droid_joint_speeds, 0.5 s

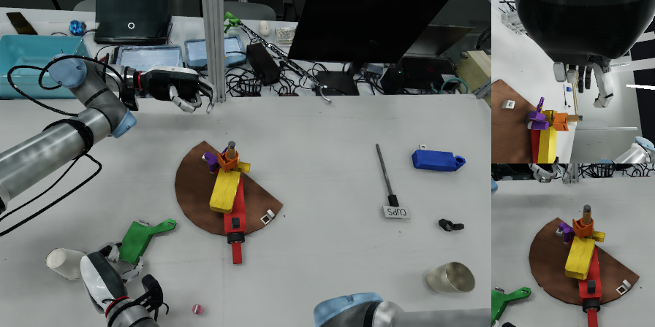R joints 3 -13 57 -210 -53 -181, 361 256 48, 46 -19 -87, 38 92 0, 77, tips -28 92 199, -27 183 198, -52 159 185, -19 106 114, -62 116 85. L joints -58 -158 -23 -53 133 8, 713 38 270, -68 -57 46, -49 82 28, 53, tips -66 -96 181, -64 -168 184, -84 -159 173, -37 -102 119, -79 -117 77. Camera 186 -29 844, 50 -7 -86, -6 -100 5

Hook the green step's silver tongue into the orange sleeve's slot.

[0.01, 0.00, -0.02, 0.02, -0.01, 0.00, 0.20, 0.000, 0.000, 0.000, 0.000, 0.000, 0.000, 0.000, 0.000, 0.000, 0.000, 0.000, 0.000, 0.000, 0.000, 0.000, 0.00, 0.00, 0.00, 0.00, 0.00, 0.00, 0.42, 0.000, 0.000, 0.000, 0.000, 0.000, 0.000, 0.000, 0.000, 0.000, 0.000, 0.000, 0.000, 0.000, 0.000, 0.000]
